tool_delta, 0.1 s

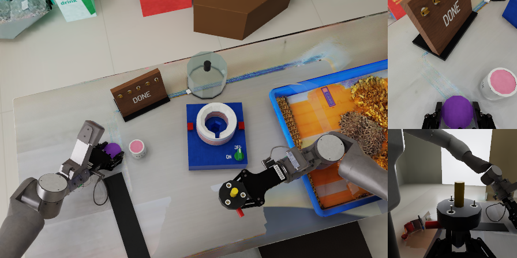R 82 820 145, -89 -1 -45, -45 0 89, 20. L -231 968 308, 36 70 61, 86 0 -51, 49. Camera 985, 0 93 36, 100 0 0

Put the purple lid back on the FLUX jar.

R500500500500500500480 L503501496500500500456
